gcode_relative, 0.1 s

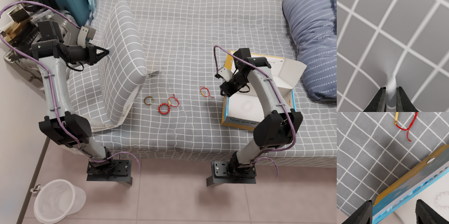R 335 -254 211, 19 13 -97, 64 -77 3, 40. L 387 285 400, 58 -68 -45, -64 -72 27, 9. Camera -153 29 924, 46 -1 -89, 1 -100 2

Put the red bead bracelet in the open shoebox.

T1 G91 G1 X-0.4 Y10.1 Z-0.8 A-0.1 B0.3 C0.0 S40.6
T2 G91 G1 X0.0 Y0.0 Z0.0 A0.0 B0.0 C0.0 S0.0
